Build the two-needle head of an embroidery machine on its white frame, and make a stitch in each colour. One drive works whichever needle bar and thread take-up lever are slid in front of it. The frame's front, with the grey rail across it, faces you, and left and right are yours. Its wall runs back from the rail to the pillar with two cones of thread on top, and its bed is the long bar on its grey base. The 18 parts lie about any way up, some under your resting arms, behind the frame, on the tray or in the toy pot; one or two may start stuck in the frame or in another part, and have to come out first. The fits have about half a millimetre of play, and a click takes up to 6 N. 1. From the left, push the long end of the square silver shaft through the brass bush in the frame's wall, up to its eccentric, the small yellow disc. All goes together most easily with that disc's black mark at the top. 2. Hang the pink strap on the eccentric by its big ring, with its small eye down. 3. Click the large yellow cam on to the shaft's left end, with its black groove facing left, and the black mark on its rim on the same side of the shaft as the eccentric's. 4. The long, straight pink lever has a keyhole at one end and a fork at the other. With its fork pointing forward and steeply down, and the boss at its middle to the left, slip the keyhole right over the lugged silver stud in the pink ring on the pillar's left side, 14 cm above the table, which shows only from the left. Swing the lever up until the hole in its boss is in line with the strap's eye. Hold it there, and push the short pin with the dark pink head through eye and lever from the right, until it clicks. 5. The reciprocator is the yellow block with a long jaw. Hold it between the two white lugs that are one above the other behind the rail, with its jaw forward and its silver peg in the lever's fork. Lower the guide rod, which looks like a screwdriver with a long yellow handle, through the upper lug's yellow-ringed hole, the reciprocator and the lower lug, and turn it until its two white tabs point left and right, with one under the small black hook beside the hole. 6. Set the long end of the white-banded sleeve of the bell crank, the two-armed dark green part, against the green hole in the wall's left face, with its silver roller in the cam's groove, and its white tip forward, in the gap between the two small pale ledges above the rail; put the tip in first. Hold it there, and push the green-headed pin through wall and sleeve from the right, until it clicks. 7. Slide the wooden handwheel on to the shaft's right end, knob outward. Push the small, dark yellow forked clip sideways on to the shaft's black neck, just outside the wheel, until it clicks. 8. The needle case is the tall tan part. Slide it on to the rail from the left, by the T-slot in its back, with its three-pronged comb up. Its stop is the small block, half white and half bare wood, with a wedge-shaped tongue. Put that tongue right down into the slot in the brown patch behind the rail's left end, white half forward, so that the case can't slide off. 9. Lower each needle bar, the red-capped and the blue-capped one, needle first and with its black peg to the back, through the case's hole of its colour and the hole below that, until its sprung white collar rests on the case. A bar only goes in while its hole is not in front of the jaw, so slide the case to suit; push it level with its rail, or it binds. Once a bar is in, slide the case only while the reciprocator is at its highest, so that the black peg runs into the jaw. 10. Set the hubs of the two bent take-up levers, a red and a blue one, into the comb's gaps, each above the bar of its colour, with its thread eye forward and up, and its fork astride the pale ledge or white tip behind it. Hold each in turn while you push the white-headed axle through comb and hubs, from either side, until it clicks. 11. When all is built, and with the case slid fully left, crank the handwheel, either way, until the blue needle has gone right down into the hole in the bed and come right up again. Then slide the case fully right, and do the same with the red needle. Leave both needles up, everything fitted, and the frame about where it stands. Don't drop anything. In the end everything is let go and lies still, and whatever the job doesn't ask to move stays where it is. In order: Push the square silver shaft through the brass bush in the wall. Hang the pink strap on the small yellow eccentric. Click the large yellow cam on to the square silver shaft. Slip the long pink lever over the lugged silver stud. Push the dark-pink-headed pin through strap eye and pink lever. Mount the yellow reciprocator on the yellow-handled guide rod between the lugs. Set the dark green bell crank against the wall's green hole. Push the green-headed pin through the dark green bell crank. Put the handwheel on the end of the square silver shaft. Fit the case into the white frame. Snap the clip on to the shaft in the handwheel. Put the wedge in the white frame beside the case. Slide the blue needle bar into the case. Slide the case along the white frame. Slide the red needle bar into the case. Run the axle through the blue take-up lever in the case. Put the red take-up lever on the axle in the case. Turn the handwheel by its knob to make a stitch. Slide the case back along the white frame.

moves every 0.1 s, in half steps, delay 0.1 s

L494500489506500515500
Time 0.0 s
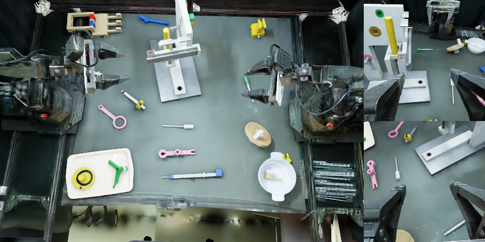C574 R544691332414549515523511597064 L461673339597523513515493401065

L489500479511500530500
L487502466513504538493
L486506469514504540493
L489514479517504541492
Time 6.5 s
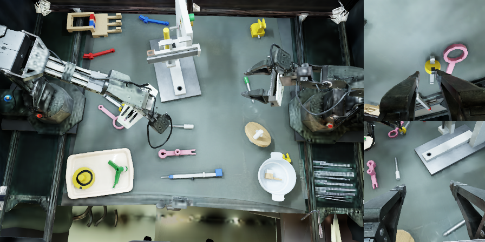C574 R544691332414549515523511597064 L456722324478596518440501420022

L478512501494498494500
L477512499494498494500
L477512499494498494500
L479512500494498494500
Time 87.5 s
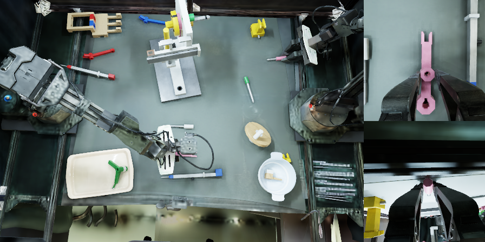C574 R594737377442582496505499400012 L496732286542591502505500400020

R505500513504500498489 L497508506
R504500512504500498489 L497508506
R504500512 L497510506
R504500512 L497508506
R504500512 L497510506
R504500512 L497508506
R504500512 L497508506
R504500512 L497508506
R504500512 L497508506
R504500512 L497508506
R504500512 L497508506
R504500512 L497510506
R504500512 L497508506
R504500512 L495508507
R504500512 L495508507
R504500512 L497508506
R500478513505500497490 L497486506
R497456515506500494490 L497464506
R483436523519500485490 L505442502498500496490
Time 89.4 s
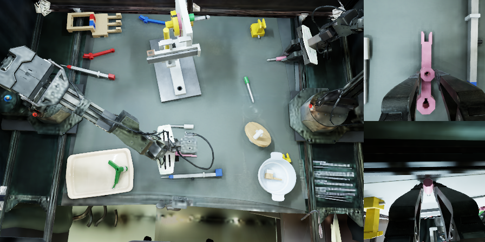C574 R594735376444583495506498400012 L495731287540592504506501400020

R468424530529500478490 L523418492493500486490
R465436532535500477490 L534402480489504479490
R468452528534500482490 L538398478487504475490
R474462527534502487490 L541396478486504473490
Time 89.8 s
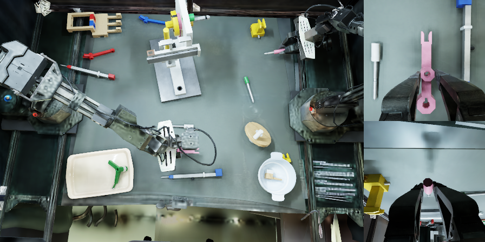C574 R588726380456589508507513401012 L499721287546589500507497400020

R477470528533502489490 L538394482487504471490
R475474529532502492490 L536392483489506470490
R475476529532502492490 L535390484489506470490
R483482523522502495490 L525414487491504480490
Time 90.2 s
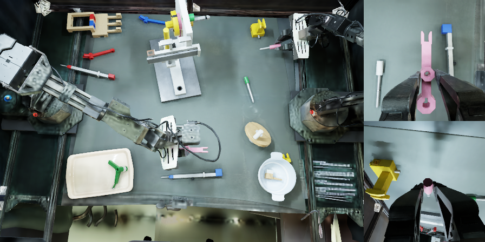C574 R583723383462589524508529405012 L504707285558581494505490401020

R481482524523502497490 L521414493493506479490
R481482528528502497490 L524406499496506475490
R475480529532500497490 L528390501493506470490
R481482524524500499490 L521416500497506477490
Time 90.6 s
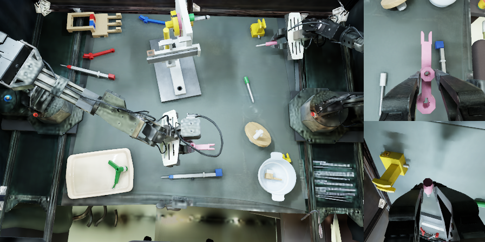C574 R580723385464587533509539408012 L507697286564576492503487401020

R482480525525500500490 L520416508499508476490
R478480527528500501490 L520412517504508473490
R473478530532500501490 L525398525505508470490
R478482523523500501490 L517418516504506478490
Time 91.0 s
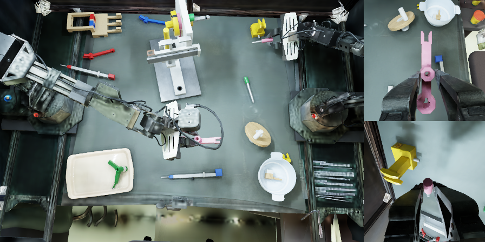C574 R577721388465582545511551415012 L511687290573568491498488401020

R478480523525498500490 L517424523507508478490
R477482526527498499490 L517420532511510474490
R471482527531498499490 L521410543515508472490
R467480527534496500490 L516414552519508472490
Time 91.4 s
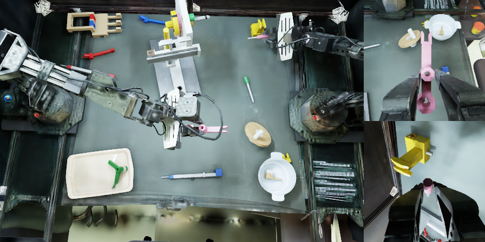C574 R572719391464575556512563423012 L514677296579560492494495400020

R466478525536496499490 L514418556523508472490
R468480521531496499490 L513426550521508475490
R466476520533496503490 L507434553525506478490
R463474520535494502490 L504436554527506479490
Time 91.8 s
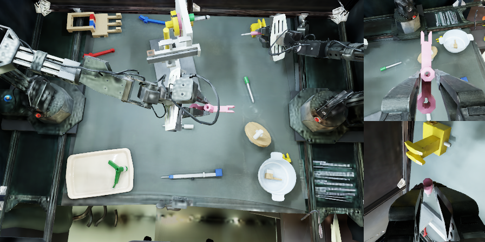C574 R566717394462562569515577439012 L518666308587549498491512401020

R466474518530494502490 L502440546524506481490
R462472513531492504490 L499440550525506482490
R459472513533492503490 L497438554528506481490
R463472511531492504490 L495448546525504482490
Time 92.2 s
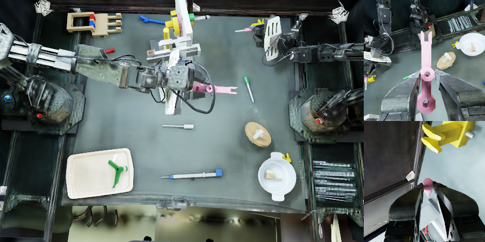C574 R559714396457548576517587454012 L518658319591541503491529405020

R458472506531492504490 L491444548527504483490
R453468505536492504490 L490442549530504484490
R459470504530492505490 L490450541525502487490
R453466500532490506490 L488450545527502486490
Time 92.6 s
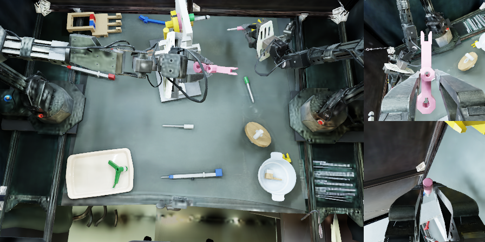C574 R551711395452534581518594471012 L518650329594533509493545411020

R445460499536490508490 L485446549532502488490
R449464498532490508490 L487452539526502489490
R444462496531488511490 L484454542527500490490
R438460494533488512490 L481450549531498490490
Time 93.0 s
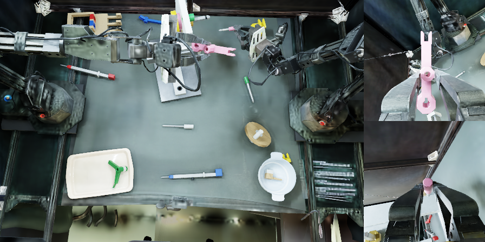C574 R544708393445520581517598488012 L516644337595526515496560420020

R443464494529490512490 L481456542527498490490
R439464487528488515490 L478460548526496493490
R433466484529488516490 L473464553529496496490
R435466485526488515490 L474464550526494498490
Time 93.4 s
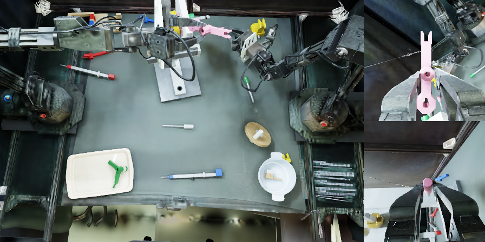C574 R535705390439506579512599502012 L513639346595521521500572431020

R433470481525488516490 L472468553524490499490
R432470479524486519490 L466472556524488503490
R432472479522486520490 L466472556524488503490
R440474480519488519490 L462478561522486504490
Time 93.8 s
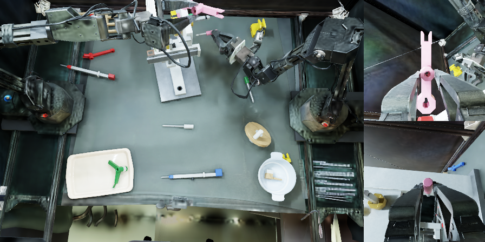C574 R522703385431489572502599517012 L508634359593518533503584445020

R445478482517490518490 L460482562522486507490
R449476484515490519490 L458482561522484507490
R467478493510494515490 L455484560517482507490
R485478501506498511490 L452486559518482509490
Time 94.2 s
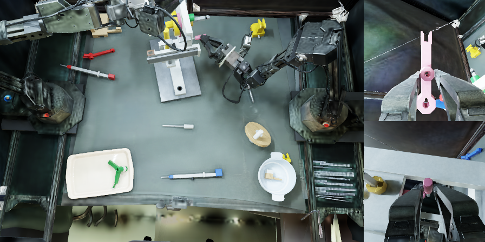C574 R513703381428480566494597523012 L501632371588517545504590457020

R495478507504502507490 L452484559518482509490
R498480508503502505490 L450486560517482511490
R498480508503502505490 L447488558515482512490
R499478507503502505490 L447490558515480510490
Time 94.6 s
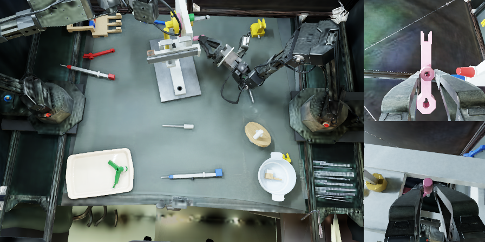C574 R513703381428479566493597523012 L492630383580518557501595468020

R499482507503502505490 L443490555513480511490
R501484506 L443490551513480511490
R502486504 L438490553513478511490
R502490504 L460492532508488507490
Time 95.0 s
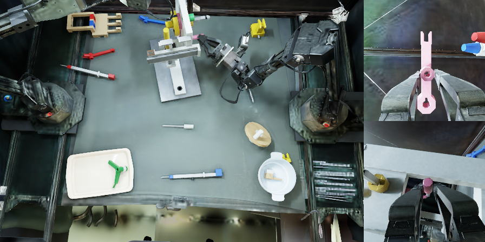C574 R512701381428477566491597524012 L482629394570518569498597476020

R502492504 L460496530507488510490
R501494502 L450496533507484510490
L438498544507480512490
L455496531505486509490
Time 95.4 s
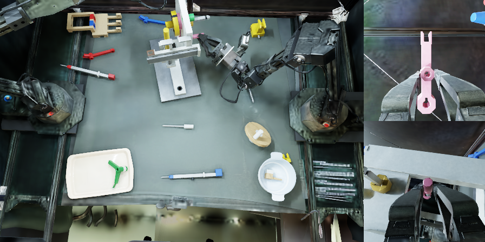C574 R513700381428476566491597524012 L473628401561519577494598480020

L456506532506486511490
L452510534506486515490
L444514543508484519490
L462532543511490526490
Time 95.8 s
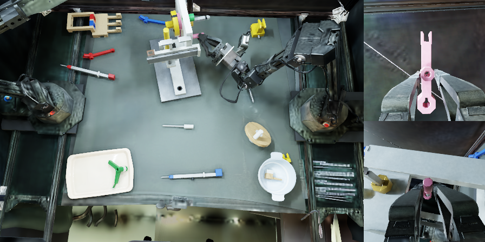C574 R513700381428476566491597524012 L464630408552521583486598483020

L481550542514500531490
L513564529516514535490
L531570520516522535490
L545572508515528533490
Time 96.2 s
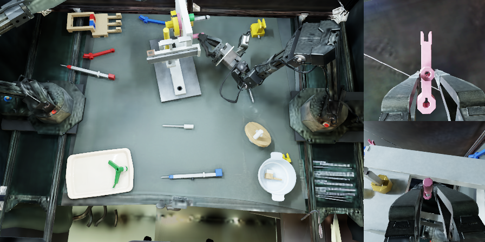C574 R513700381428476566491596525012 L462639415550523583466594494020

L548576502512530532490
L547576495511530528490
L545578492510532527490
L532554492507522517490
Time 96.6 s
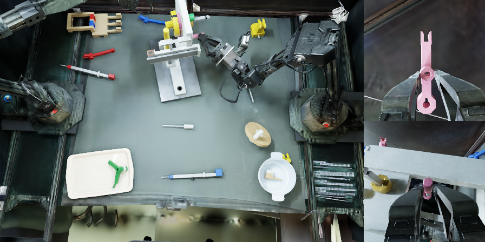C574 R513700381428476566491596525012 L470652416559528576449586509020

L528556489505522518490
L530566484506526520490
L526554484503522514490
L524558481504524516490
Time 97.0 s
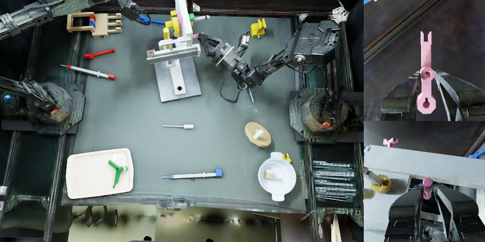C574 R513700381429476566491596525012 L474661415564531570442580518020

L525568478505528518490
L519560481503522514490
L516562475503524514490
L518568470504528516490
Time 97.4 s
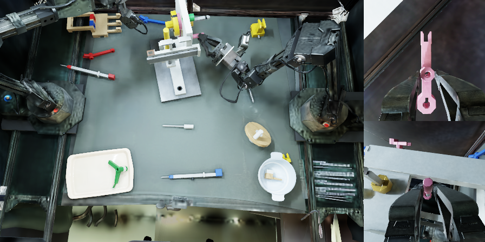C574 R513700381429476566491596525012 L477671413570536561437572529020

L516560471501524511490
L513560468498524510490
L512566462499528512490
L511558465498526510490
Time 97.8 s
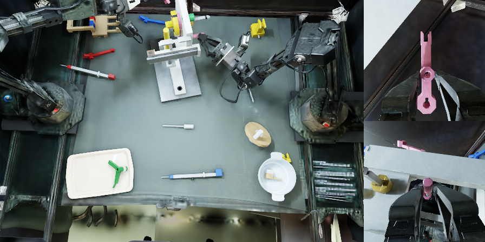C574 R513700381429476566491596525012 L479683408576542549436565542020

L508560460498528510490
L507566453498532510490
L504558457498528508490
L504556452498530505490
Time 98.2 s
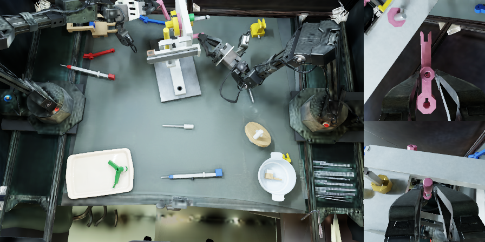C574 R513700381429476566491596525012 L480693403580547538440561552020

L505558445498534505490
L502548452497526504490
L502546449496530502490
L504546444496534500490
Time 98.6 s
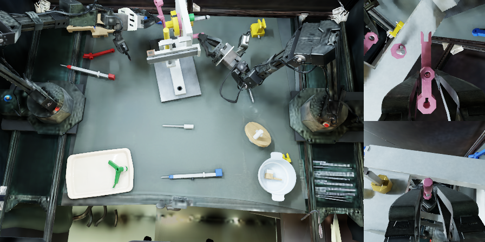C574 R513700381429476566491596525012 L480702396583550523448558562020

L502536453495528498490
L504528457495524496490
L506524456497524495490
L507524458496522493490
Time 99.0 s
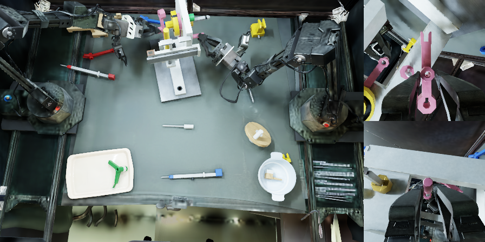C574 R513700381428476566491596525012 L480708388587549506461559571020

L506518465494518494490
L505514470494514494490
L504508473496514493490
L505510475497512495490
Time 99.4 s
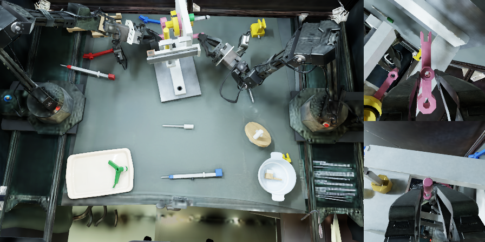C574 R513700381428476566491596525012 L481711384588547497471561574020

L504508478497512495490
L504508478497512495490
L506506477496512493490
L505502484497508495490
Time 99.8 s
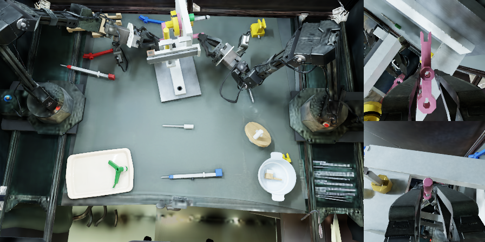C574 R513700381428476566491596525012 L481713381589545491477562575020

L506496490
L504494495
L505494497
L505494497
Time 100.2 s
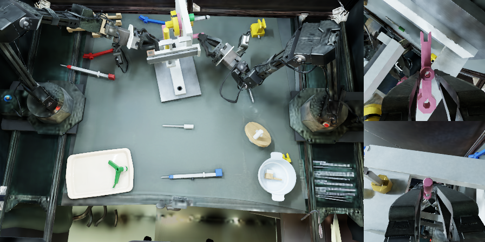C574 R513700381428476566491596525012 L481714380589544488479563575020

L505494497
L504496495
L504496498
L504498498
L503498496
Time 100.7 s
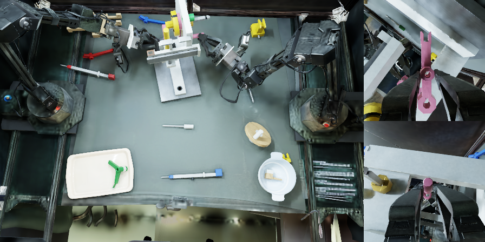C574 R513700381428476566491596525012 L482713380589543488479563575020

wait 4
L506498499505500497490
L512498498509500495490
L509500495505500497490
L504504495
L499506498
